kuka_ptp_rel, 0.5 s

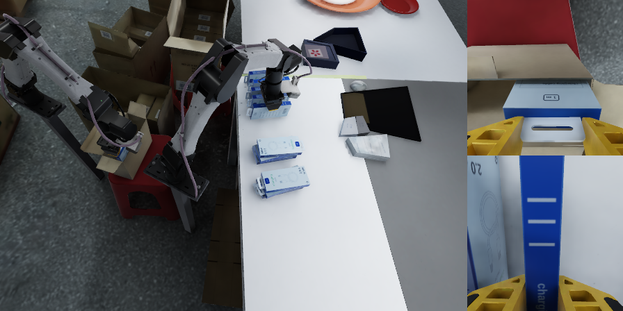R joints -20 123 100 -63 5 30, 399 -470 70, 3 -11 -99, -76 -64 4, 18. L joints -88 121 73 -42 1 -10, 12 -52 -28, 0 1 -100, -98 -21 0, 40. Camera -275 -604 865, 46 17 -87, 47 -88 7

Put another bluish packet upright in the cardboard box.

R: PTP_REL {A1 6.94, A2 -14.09, A3 -8.30, A4 -14.26, A5 -8.18, A6 13.38}
R: GRIP(12.7)
L: PTP_REL {A1 1.25, A2 2.26, A3 -3.47, A4 8.23, A5 1.88, A6 0.86}
L: GRIP(34.7)
